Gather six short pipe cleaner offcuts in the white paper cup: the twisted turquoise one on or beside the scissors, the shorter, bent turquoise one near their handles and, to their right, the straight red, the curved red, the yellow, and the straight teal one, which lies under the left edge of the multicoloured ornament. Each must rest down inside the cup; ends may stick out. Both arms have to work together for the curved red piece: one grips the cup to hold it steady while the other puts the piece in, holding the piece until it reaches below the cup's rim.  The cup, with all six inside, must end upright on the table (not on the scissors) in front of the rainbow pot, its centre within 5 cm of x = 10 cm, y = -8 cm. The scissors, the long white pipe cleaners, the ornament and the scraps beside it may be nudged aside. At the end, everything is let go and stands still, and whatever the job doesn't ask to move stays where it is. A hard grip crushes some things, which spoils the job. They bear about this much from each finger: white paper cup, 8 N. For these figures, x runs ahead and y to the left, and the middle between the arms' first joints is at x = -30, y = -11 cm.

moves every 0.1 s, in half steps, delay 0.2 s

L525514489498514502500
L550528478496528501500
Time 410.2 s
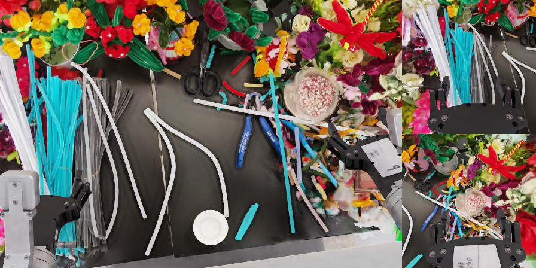C579 R549703292478557579596500527070e583636168 L440707274499560580600501500070e437633149

L563538470494536501500
L561540470495536503500
L561538470495536503500
L563538470496536501500
L561536474496536501500
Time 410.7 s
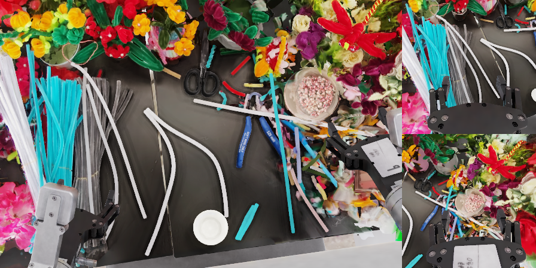C579 R549703292478557579596500527070e583636168 L452714268518563576597502475070e430632151

L561536474495534503500
L561536474495534503500
L563536472496536501500
L561536474496536501500
L561534474496536501500
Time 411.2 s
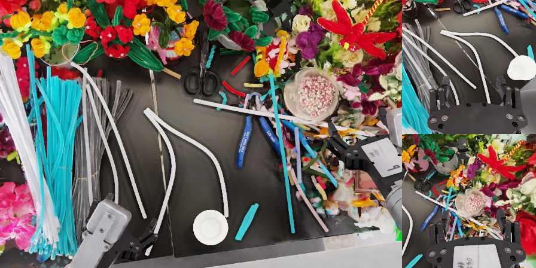C579 R549703292478557579596500527070e583636168 L468723261539567564584502446070e422635156

L536520485498522502500
L529520488498518502500
L534522484498520502500
L536522483498522502500
L522514492498512502500
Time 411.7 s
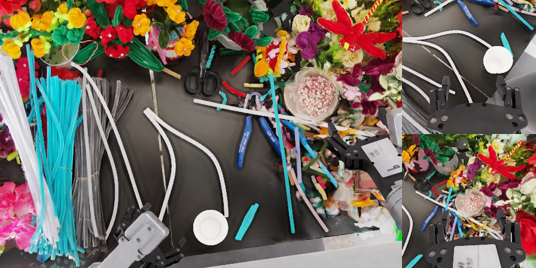C579 R549703292478557579596500527070e583636168 L479730256552569551569501428070e418639162

L518512493498510502500
L518512491498512500500
L518510491500512500500
L513510495500508502500
L513508495498508500500
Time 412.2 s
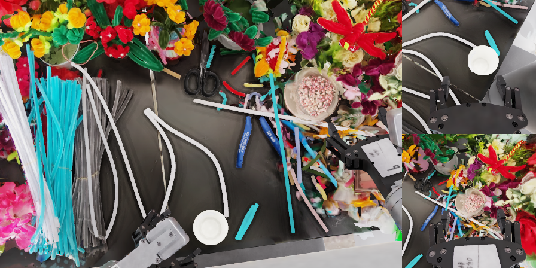C579 R549703292478557579596500527070e583636168 L485733253557570543560500420070e417642165

L511506494498506500500
L511506496500506500500
L511508494500506500500
L511506496500506500500
L509504498
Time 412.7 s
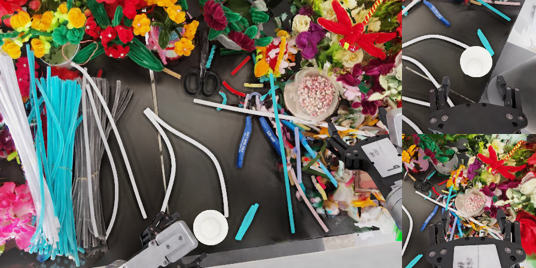C579 R549703292478557579596500527070e583636168 L488735252559570539555500417070e416644167

L504502501
hold
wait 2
L517516508
L534532515
L539536520
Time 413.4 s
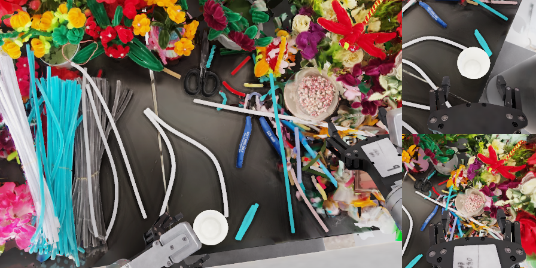C579 R549703292478557579596500527070e583636168 L489736251560571538554500416070e417645169

L534536521
L520522514
L514514511
L512514511
L511512508500500500495
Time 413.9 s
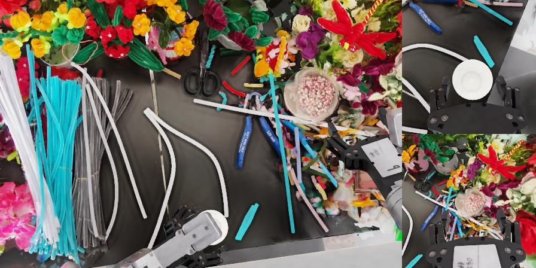C579 R549703292478557579596500527070e583636168 L496743255560571538554500416070e423652173

L507506506500500500495
L504502503500500500495
L502502500500500500495
L500502500500500500495
hold
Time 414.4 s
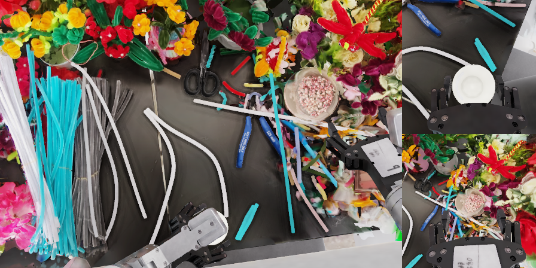C579 R549703292478557579596500527070e583636168 L498745256560571538554500416064e425654174

hold
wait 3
L500500500500500500495
L500500500500500500495
L500500500500500500495
hold
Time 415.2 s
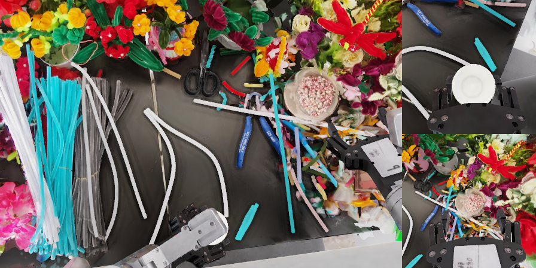C579 R549703292478557579596500527070e583636168 L498745256560571538553500416058e425654174

hold
hold
L500490500
L500482500
L500468500
L496460497
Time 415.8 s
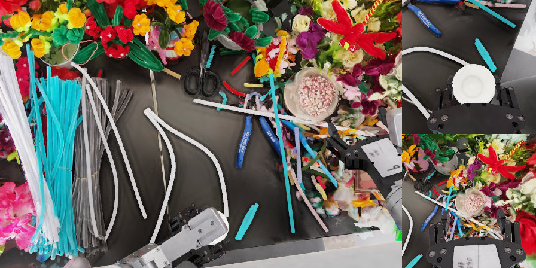C579 R549703292478557579596500527070e583636168 L498744257560571538554500416055e425654174

L498472498
L499490496
L497500495
hold
hold
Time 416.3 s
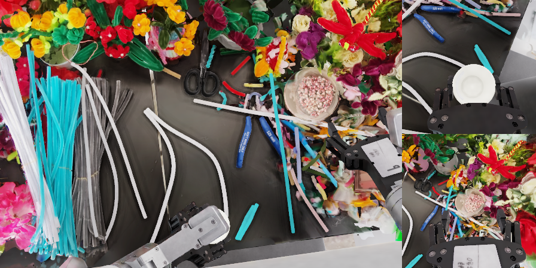C579 R549703292478557579596500527070e583636169 L498739257560570538554500416055e424652173

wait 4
R482516507496502501488 L492500529500488500500
R462532515493504503488 L482500560500478500500
R458532518495506503492 L482498566502478500500
R458532518493506503486 L480498569502478500500
R455536519493506503487 L479500571500474500500
R457532520495504503491 L480500567502476500500
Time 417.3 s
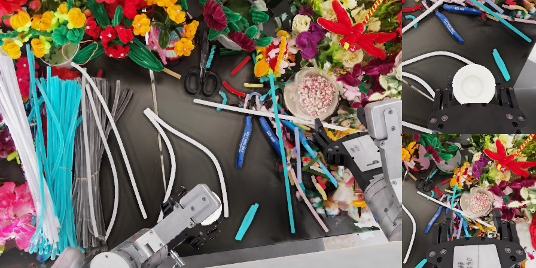C579 R543709294480560577597502524057e579642172 L495739266555571545564500423055e427654173

R458534518493504503486e485536532 L482498568502476500500
R456538517491506502487e486538538 L479500571500474500500
R456534517493504503492 L482498568500478498500
R455536519493504503489 L480498567502478498500
R453540519493506503490 L477500573502474500500
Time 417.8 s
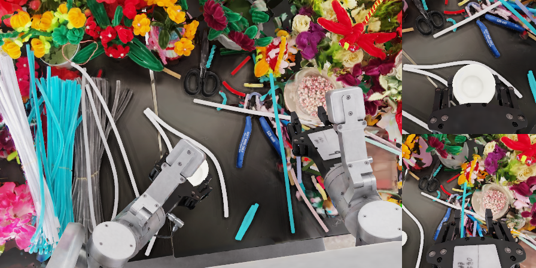C579 R533718298482565574598505519035e573651179 L490739282544571555579500438055e435659177

R455536519493506503493e486530540 L482498566500476500500
R453540519493506503500e492532547 L484498566500478500500
R450546522493504503500 L482498570500476500500
R449544520491504502500 L482496568502476498500
R451544521491506502500 L482496568502476498500
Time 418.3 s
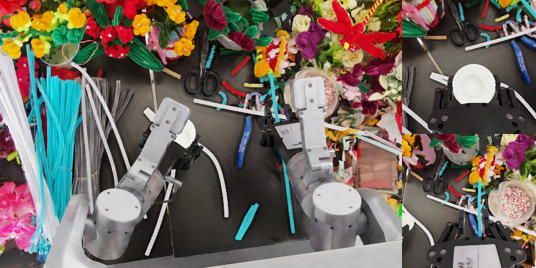C579 R523728302485569571599508514025e567658188 L484739297531571563590500456055e444663184

R449546520493506503500e484526556 L480500567500476500500e514514550
R453544519493506503500e496524558 L485498564500478500500e504514550
R472526515 L492496541502490500500
R477520512498500502500 L500498518
R476522509496502501500 L503500505
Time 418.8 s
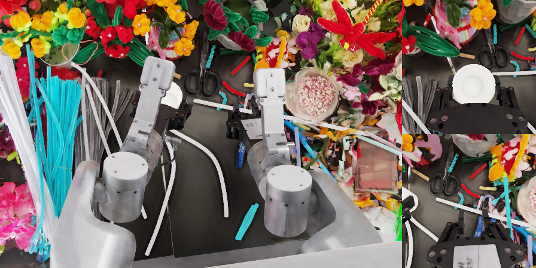C579 R512739306487573567599510508025e561664199 L479739312518571568597500474055e449666194

R476520509496504501500e506512540 L504498503
R480516510e516512540 L504498503e478502508
R488514510500498498500 L504498503e473502511
R489512506498500500500 L499498504
R491510504
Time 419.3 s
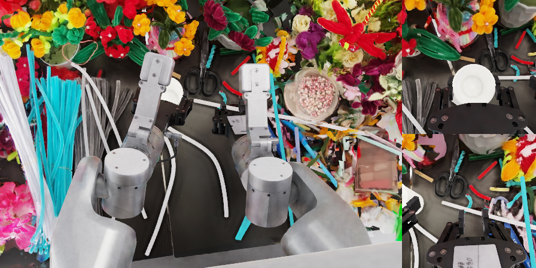C579 R507744308488575565599512506025e561667207 L479739313518571568597499475055e448667195

R491508504e515506528
R491508504498502502500e520506531
R493508507 Le476500507
R493504507 Le476500509
R498504502
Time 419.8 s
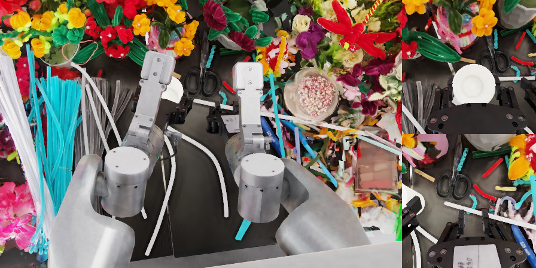C579 R504746309488576564599512504025e562668211 L480739314518571569597499475055e446667196

Re508502510
Re508502510
hold
hold
hold
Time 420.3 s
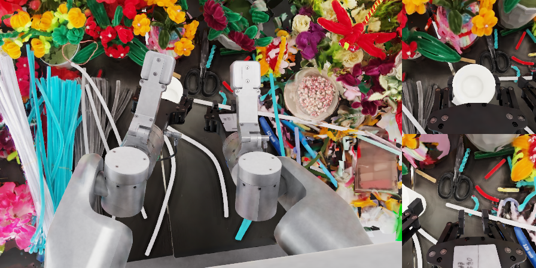C579 R504747310488576564599513504025e562668213 L479739314518571568597500475055e444667197

hold
hold
hold
hold
hold
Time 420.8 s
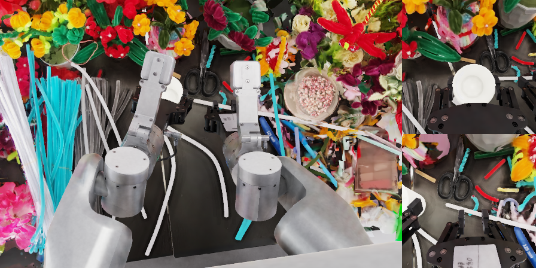C579 R504747310488576564599512505025e562668213 L479739314518571568597500475055e443667197

hold
L500516500
L500532500
L500534498
Re515502515 L504526499
Re519502518 L504514501
L504508501e488500510
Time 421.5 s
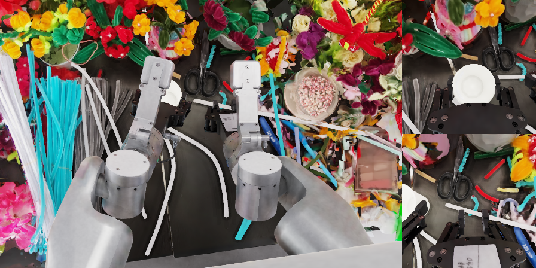C579 R504747309488576564599513504025e563668214 L479744314518571569597500475055e443667199

L504502501500500500511e488500508
L500502500500502502511
L500500500500500500508
hold
hold
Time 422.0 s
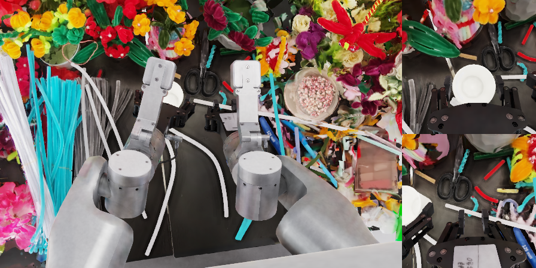C579 R504747310488576564599512505025e565668215 L479745314518571569597500475065e442667200

hold
hold
L502502500513498497500
L502502502526496495500
R497510514 L500512492524496495500
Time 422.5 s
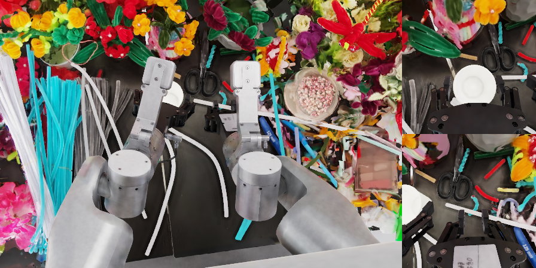C579 R504747310488576564599512505025e565668216 L479745315518569570597500475066e442667200

R497518524e500504539 L502512492517498495500
R494518527e501502543 L503508495515498497500
R499514526 L505504497513498499500
R499508514 L505506495e491500504
R496508507 L505504497509500498500e490500508
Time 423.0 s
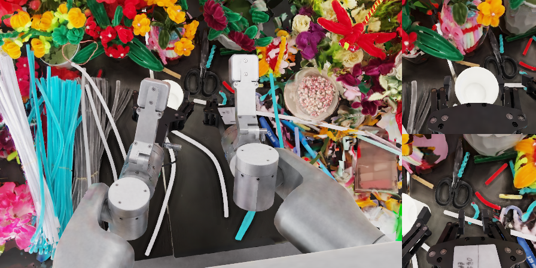C579 R503750314488576564599512504025e565668221 L479745315518553583598501478066e443667198

R495510505 L502500502515500497500
R495512505 L500504500515498497500
R495510505e504500521 L502504500513498497500
R495506503e508500522 L504502501506500499500
R502506502 L504502503513498499500
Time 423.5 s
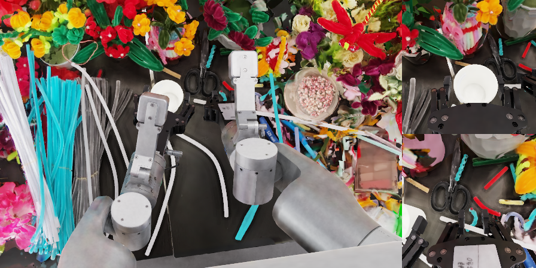C579 R503753315488576564599512504025e564669224 L479746315518544588598500480066e443667199

R500510498 L503500505524496495500
R499510496 L504506499517498495500e506504532
R499506496 L502508498506500499495e496502520
R499506494 L504500503502502500495
R499506494 L500500502500500500495
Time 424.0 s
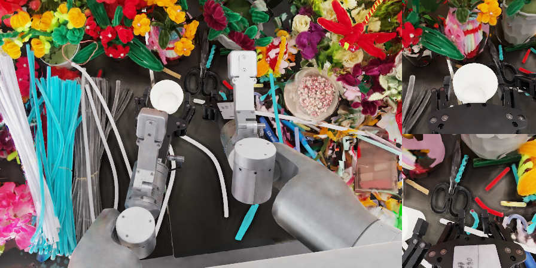C579 R503754316488575564599512504025e565668227 L479746315517531593598499482065e445668203

R499506494
R499506494
R499506494
R499506494
R499506494 L502498500500500500495
R499506494 L502498500500500500495
R499506494 L500500500500500500495
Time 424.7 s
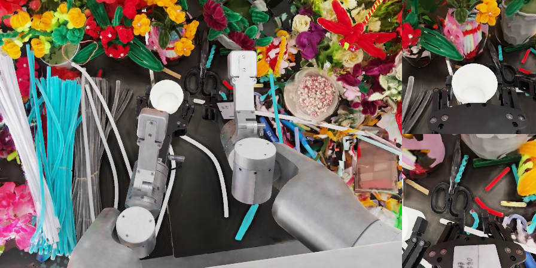C579 R503754316488575565599512504025e565668227 L479746315517531593598500482059e445668204

R499506494
R499506494
R499506494
R499506494
R499506494
R499506494
R499506494
R499506494
R499506494
R499506494
R499506494
R499506494
R499508494498500500476
R499512494498500500476
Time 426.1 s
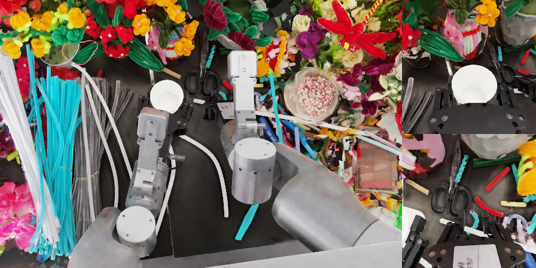C579 R503754316488575565599512504025e565669227 L479746315517531593598500482054e445668204

R497508495498500500486
R497506495498498500491
R497500504498498500491
R498494512498498500491
R499488514
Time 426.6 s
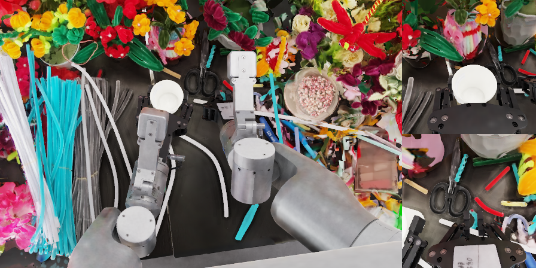C579 R503754316488576564599512504011e564669227 L479746315517531593598500482054e445668204

R499482514
R497468504e519498506
R493456493e523498499
R491468494
R493490494
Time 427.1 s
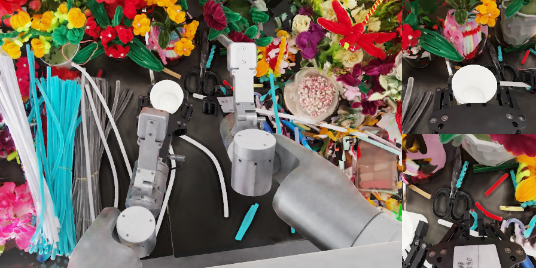C579 R503750318489577563599512504011e566668228 L479746315517531593598500482054e445668204

R501502496
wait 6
R499508496516502501491
R499518494532504503491
R499532477531504500491
R500530480527502499491
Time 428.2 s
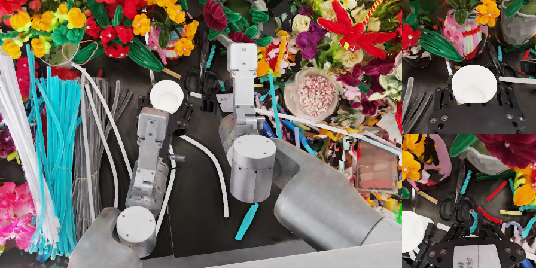C579 R503747319488570571599513504011e567668227 L479746315517531593598500482054e445668204

R497524487514500501491
R498522491
R499508506
R499500516e503500523
R501498523e505498527
